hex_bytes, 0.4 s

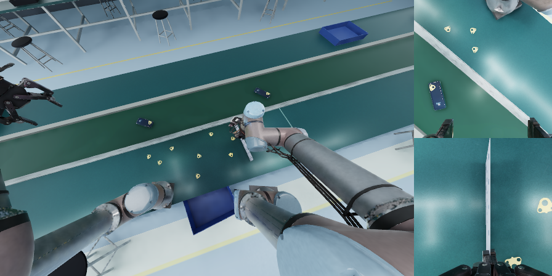R 209 698 294, 10 99 4, -95 11 -28, 2. L -594 340 244, 0 100 0, -55 0 -84, 88. Camera 778, -3 92 39, 100 3 0

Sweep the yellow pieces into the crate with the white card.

80082E80C800800800FEB800800800800800800002
